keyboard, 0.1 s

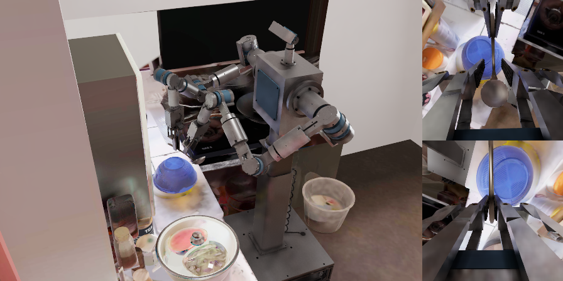R -169 1120 1586, 0 100 0, -71 0 -70, 9. L -103 1087 1515, -29 91 31, 72 -1 70, 36. Camera 1291, 0 56 83, 100 0 0

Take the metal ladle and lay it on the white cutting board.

R> x9 L> a2 f8 w2 x7
